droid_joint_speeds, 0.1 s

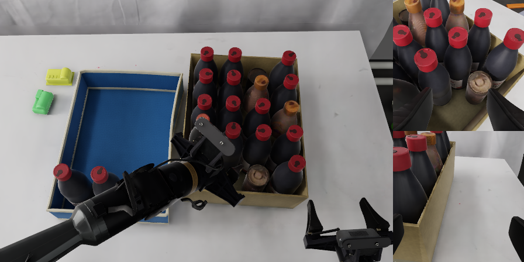R joints 4 2 1 -5 19 4, 180 -294 166, 97 2 -26, 2 -100 2, 100. L joints -55 88 -68 8 26 -13, 257 -68 241, 49 -58 -66, -76 -65 1, 53. Camera -3 0 865, 46 -2 -89, -2 -100 1

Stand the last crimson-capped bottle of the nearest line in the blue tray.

[0.00, 0.00, 0.00, 0.00, 0.00, 0.00, 0.00, -0.12, 0.43, -0.54, -0.16, 0.08, 0.23, 0.46]
